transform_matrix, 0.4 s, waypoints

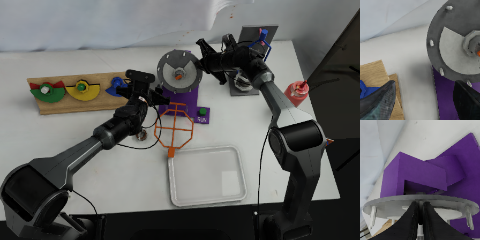R 521 -81 185, 48 52 -70, -48 -51 -71, 5. L 429 92 192, 81 -11 -57, -21 -97 -10, 57. Camera -5 -8 871, 42 0 -91, -2 -100 -1
right matrix: 0.732 -0.483 0.481 0.521 -0.681 -0.513 0.523 -0.081 -0.006 -0.710 -0.704 0.185; gripper: 0.005
left matrix: 0.547 -0.207 0.811 0.429 -0.203 -0.973 -0.112 0.092 0.812 -0.104 -0.575 0.192; gripper: 0.057

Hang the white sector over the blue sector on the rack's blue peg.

right matrix: 0.724 -0.491 0.485 0.522 -0.689 -0.503 0.521 -0.084 -0.012 -0.711 -0.703 0.184; gripper: 0.000
left matrix: 0.509 -0.226 0.830 0.453 -0.240 -0.964 -0.116 0.041 0.826 -0.141 -0.545 0.183; gripper: 0.058
